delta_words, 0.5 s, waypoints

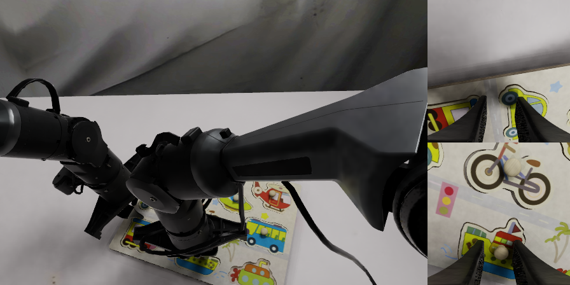R -41 453 237, 5 99 14, 100 -5 -1, 26. L -147 444 319, 22 95 21, 46 -29 84, 25. Camera 477, -2 67 74, 100 3 0

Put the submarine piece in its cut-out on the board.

R right 60 up 36 near 37 tipnear 3 cw 2 tipleft 1 open 1 L right 0 tipaway 0 open 1
